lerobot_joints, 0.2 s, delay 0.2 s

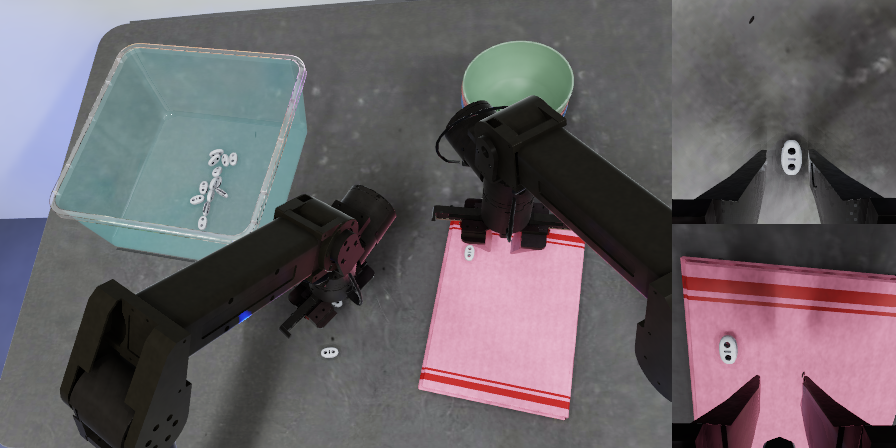R joints 31 132 116 -74 1 37, 387 -76 54, -1 0 -100, -11 -99 0, 24. L joints -31 111 77 -53 -13 -80, 329 147 19, 13 16 -98, 76 -65 -1, 24. Camera 2 -7 844, 47 17 -87, 7 -99 -15
{"right_j1.pos": 31.0, "right_j2.pos": 131.8, "right_j3.pos": 116.0, "right_j4.pos": -73.7, "right_j5.pos": 1.2, "right_j6.pos": 37.2, "right_grip.pos": 28, "left_j1.pos": -30.7, "left_j2.pos": 110.7, "left_j3.pos": 76.7, "left_j4.pos": -52.7, "left_j5.pos": -13.0, "left_j6.pos": -80.0, "left_grip.pos": 28}

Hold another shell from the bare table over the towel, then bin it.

{"right_j1.pos": 31.0, "right_j2.pos": 131.8, "right_j3.pos": 116.0, "right_j4.pos": -73.7, "right_j5.pos": 1.2, "right_j6.pos": 37.2, "right_grip.pos": 29, "left_j1.pos": -30.9, "left_j2.pos": 111.0, "left_j3.pos": 76.1, "left_j4.pos": -51.3, "left_j5.pos": -12.9, "left_j6.pos": -79.6, "left_grip.pos": 0}
